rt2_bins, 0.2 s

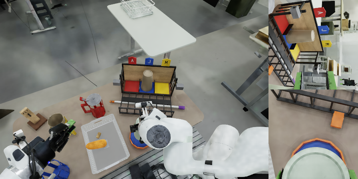R 284 -132 207, 48 -14 -87, -26 -96 1, 69. L 349 164 379, 60 -75 -29, 10 -29 95, 30. Camera 21 49 943, 53 -27 -80, -45 -89 0

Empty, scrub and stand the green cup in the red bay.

0 128 128 122 128 128 128 166 128 128 128 128 128 128 163
